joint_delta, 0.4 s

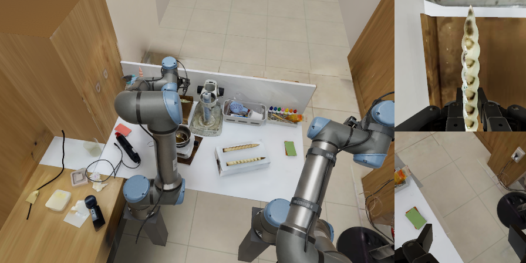R joints -106 -55 -111 -77 82 15, 286 -561 416, 40 -26 -88, -55 -84 0, 88. L joints -79 -111 -103 -50 88 100, 623 281 90, 12 0 -99, -99 1 -12, 18. Camera -382 -25 1265, 56 9 -82, 17 -99 0

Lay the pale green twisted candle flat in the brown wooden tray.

L504492471587492503482
